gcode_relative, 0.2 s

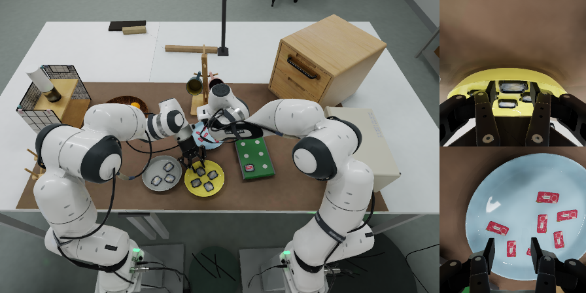R 546 -5 51, 12 6 -99, 57 82 12, 46. L 365 67 19, -53 -37 -77, 57 -82 0, 48. Camera -156 -12 1037, 53 -2 -85, -1 -100 2

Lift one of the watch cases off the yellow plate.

T1 G91 G1 X10.7 Y-3.0 Z-1.0 A-1.1 B2.7 C0.0 S31.5
T2 G91 G1 X0.0 Y0.0 Z0.0 A0.0 B0.0 C0.0 S8.1
